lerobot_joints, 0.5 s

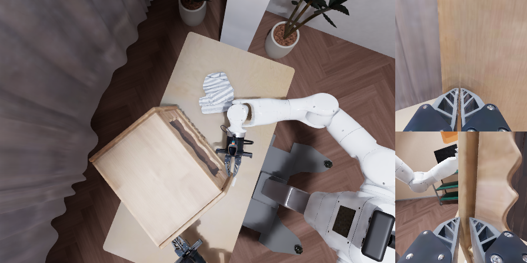R joints -36 -54 30 -68 50 11 82, 417 -8 214, -31 92 -24, 94 25 -24, 12. L joints 88 -58 -105 -96 -25 23 -38, 550 303 238, 88 -44 -17, -45 -89 1, 0. Camera 572 -17 1249, 4 -10 -99, -93 -37 0
{"right_j1.pos": -35.6, "right_j2.pos": -53.6, "right_j3.pos": 29.7, "right_j4.pos": -68.0, "right_j5.pos": 49.6, "right_j6.pos": 11.0, "right_j7.pos": 82.1, "right_grip.pos": 14, "left_j1.pos": 88.0, "left_j2.pos": -58.1, "left_j3.pos": -104.9, "left_j4.pos": -96.3, "left_j5.pos": -25.2, "left_j6.pos": 23.1, "left_j7.pos": -38.3, "left_grip.pos": 0}

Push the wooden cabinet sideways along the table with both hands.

{"right_j1.pos": -33.7, "right_j2.pos": -52.6, "right_j3.pos": 25.2, "right_j4.pos": -69.7, "right_j5.pos": 53.4, "right_j6.pos": 10.5, "right_j7.pos": 78.8, "right_grip.pos": 14, "left_j1.pos": 86.5, "left_j2.pos": -57.8, "left_j3.pos": -104.2, "left_j4.pos": -94.5, "left_j5.pos": -25.0, "left_j6.pos": 22.6, "left_j7.pos": -38.6, "left_grip.pos": 0}
